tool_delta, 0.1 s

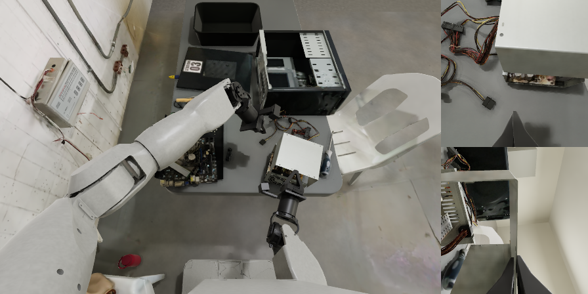R 256 687 270, 35 -5 94, 6 -100 -7, 3. L 159 679 431, 60 79 -16, -26 0 -97, 0. Base. Head 0 62. Camera 855, 0 88 47, 100 0 0

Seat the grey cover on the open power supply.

R503498501500500499497 L500500505 B500500500
